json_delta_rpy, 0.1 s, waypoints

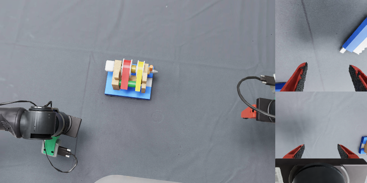R 333 -247 186, 1 18 -98, 2 98 18, 80. L 297 251 65, 15 1 -99, 19 98 3, 55. Camera 206 41 921, 22 2 -97, 9 -100 0

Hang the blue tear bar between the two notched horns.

{"right": {"position": {"x": -0.7, "y": 0.8, "z": 0.2}, "rotation": {"roll": 0.1, "pitch": 0.1, "yaw": 0.4}}, "left": {"position": {"x": 0.6, "y": 25.9, "z": -2.7}, "rotation": {"roll": 3.2, "pitch": 5.1, "yaw": -9.6}}}
